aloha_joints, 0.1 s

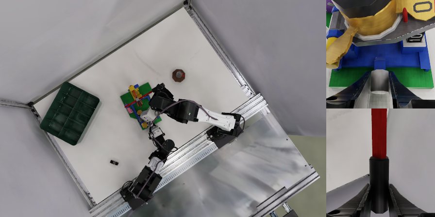R joints 42 103 127 -77 18 -69, 357 -100 357, 64 15 -75, 73 19 66, 20. L joints -69 108 29 47 -59 -27, 250 31 41, 96 -12 -26, -12 -99 1, 18. Camera 205 -15 1425, 6 -4 -100, -56 -83 0
[-1.209, 1.876, 0.505, 0.828, -1.021, -0.475, 0.21, 0.725, 1.803, 2.222, -1.346, 0.315, -1.203, 0.24]

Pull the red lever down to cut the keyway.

[-1.134, 1.916, 0.580, 0.877, -0.972, -0.418, 0.00, 0.725, 1.803, 2.222, -1.346, 0.315, -1.203, 0.00]
